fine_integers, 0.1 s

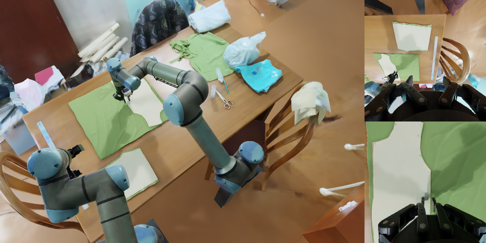R 747 -34 36, 0 0 -100, 3 100 0, 24. L 373 366 419, 49 -1 -87, 1 100 -1, 88. Camera -165 229 1276, 40 -31 -86, -61 -79 0
74743,-3357,3564,-510,-31392,-4,2368,37256,36573,41923,106,26323,-147,8759

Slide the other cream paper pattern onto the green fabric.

74780,-3366,4052,-510,-31385,-2,2388,37256,36573,41925,106,26323,-147,8760
